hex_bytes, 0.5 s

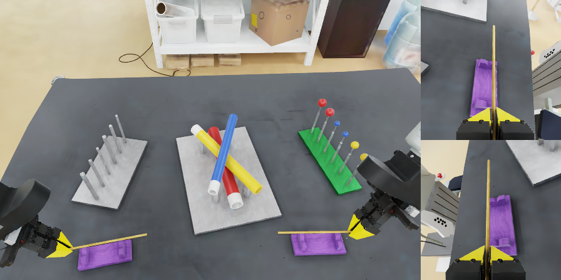R 269 533 234, -50 79 -34, -2 38 92, 3. L -274 531 202, 54 84 -11, 19 -24 -95, 4. Camera 592, -1 75 66, 100 1 0

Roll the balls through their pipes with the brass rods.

79D83C8A2800800800FFF7987D68A5800800800FFF
